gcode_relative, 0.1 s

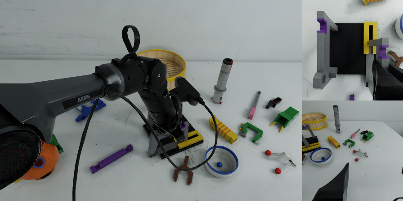R 172 -321 139, 93 -11 -35, -9 -99 5, 100. L 376 -42 81, 15 -31 -94, -91 -42 0, 10. Camera 14 19 515, 74 -1 -67, 0 -100 1

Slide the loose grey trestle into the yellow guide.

T2 G91 G1 X-0.1 Y0.8 Z0.0 A0.2 B0.1 C0.1 S6.7
